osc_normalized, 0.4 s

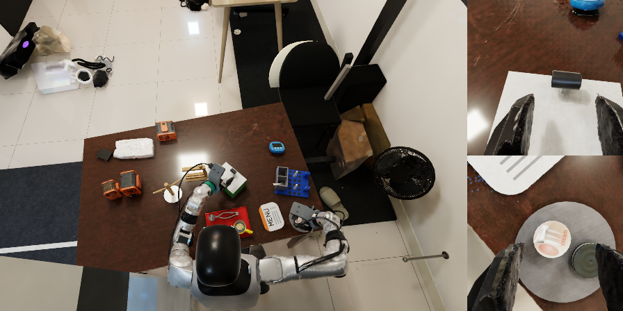R 206 -311 70, 27 36 -89, 87 -49 6, 55. L 396 -5 115, 65 -63 -43, -70 -71 -1, 50. Camera -32 -31 1135, 46 0 -89, -3 -100 -1

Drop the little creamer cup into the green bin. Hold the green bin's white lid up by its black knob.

[-0.004, -0.001, 0.003, 0.004, -0.002, -0.002, -0.41, 0.000, 0.000, 0.000, 0.000, 0.000, 0.000, -0.27]
